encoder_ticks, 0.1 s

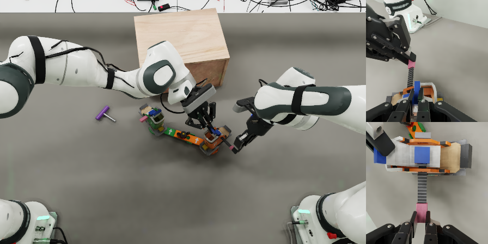R joints 29 -8 7 -156 50 132 -37, 225 -225 112, -37 41 -83, 45 -70 -55, 17. L joints -12 53 -51 -95 -18 134 108, 293 -131 140, -57 -52 -63, -62 78 -8, 9. Camera -60 -3 1028, 40 -3 -92, -3 -100 2
2376,1959,2129,269,2616,3555,1625,17,1917,2647,1469,972,1845,3571,3278,9

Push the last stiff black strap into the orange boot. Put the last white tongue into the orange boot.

2376,1965,2129,273,2617,3555,1625,0,1917,2647,1469,972,1845,3571,3279,0
